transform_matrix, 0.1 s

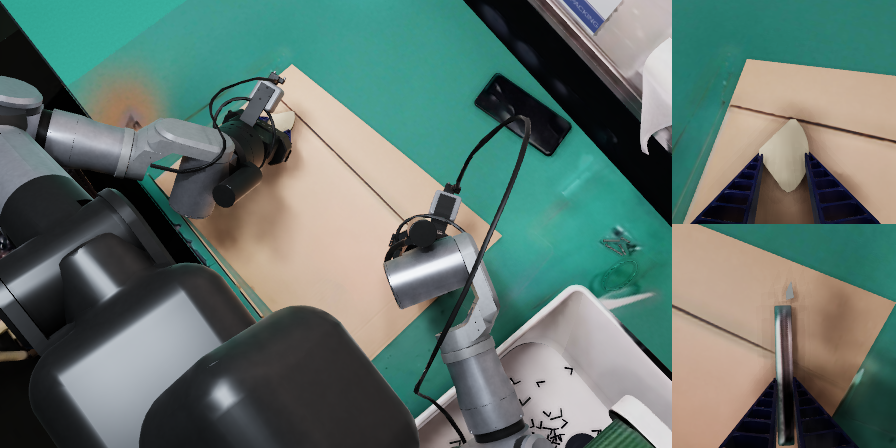R 355 26 31, 25 16 -96, 53 -84 0, 17. L 297 368 20, 60 22 -77, 34 -94 0, 41. Camera 142 7 1149, 11 13 -98, 78 -63 0
right matrix: 0.807 0.535 0.250 0.355 0.512 -0.845 0.155 0.026 0.294 0.002 -0.956 0.031; gripper: 0.017
left matrix: 0.725 0.344 0.597 0.297 0.267 -0.939 0.217 0.368 0.635 0.002 -0.772 0.020; gripper: 0.041

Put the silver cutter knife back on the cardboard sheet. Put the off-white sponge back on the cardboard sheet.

right matrix: 0.804 0.540 0.249 0.347 0.515 -0.842 0.160 0.031 0.296 0.000 -0.955 0.018; gripper: 0.007
left matrix: 0.724 0.344 0.598 0.297 0.266 -0.939 0.218 0.367 0.637 0.001 -0.771 0.017; gripper: 0.069
